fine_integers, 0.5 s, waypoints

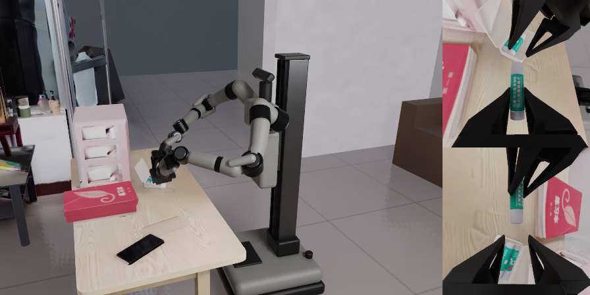R 536 -50 90, 41 45 -80, 87 8 49, 43. L 535 42 84, 2 -70 -72, -99 -11 8, 24. Base. Camera 718 1643 824, -26 -90 -34, -96 28 0
53645,-4951,8980,18549,22888,9924,4312,53471,4187,8368,18831,-16273,6833,2429,0,0,0

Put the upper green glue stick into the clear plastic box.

53740,-4954,9118,18549,22888,9924,4458,53488,4110,8556,18795,-16321,6888,1168,0,0,1
